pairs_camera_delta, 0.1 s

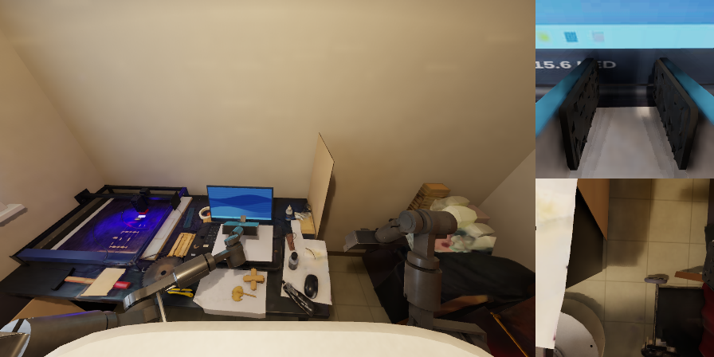R 369 287 709, 0 56 83, 100 0 -1, 94. L -123 249 987, 5 3 100, 100 3 -5, 29. Base. Camera 828, 0 -81 -58

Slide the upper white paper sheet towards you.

L: position x=+0 y=+1 z=+1 grip=-1 | base forward=+0 left=+0 turn_left=+0.0
